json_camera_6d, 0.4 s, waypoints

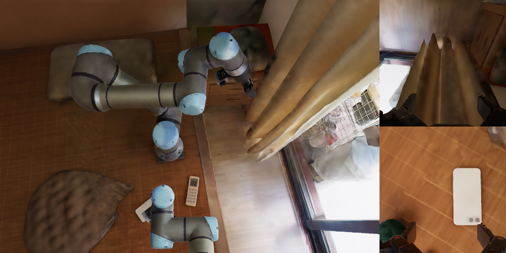R -117 367 1100, -9 43 90, -62 -73 29, 88. L 238 -164 974, 47 22 85, -22 -91 36, 88. Camera 1284, 0 -36 -93
{"right": {"position": [-0.117, 0.367, 1.100], "rotation": [-0.779, 0.529, -0.336, -0.620, -0.731, 0.286], "gripper": 0.088}, "left": {"position": [0.238, -0.164, 0.974], "rotation": [-0.854, 0.356, 0.380, -0.220, -0.908, 0.356], "gripper": 0.088}}

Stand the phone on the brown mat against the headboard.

{"right": {"position": [-0.188, 0.373, 1.165], "rotation": [-0.754, 0.547, -0.364, -0.647, -0.713, 0.271], "gripper": 0.088}, "left": {"position": [0.238, -0.164, 0.974], "rotation": [-0.854, 0.356, 0.380, -0.220, -0.908, 0.356], "gripper": 0.088}}
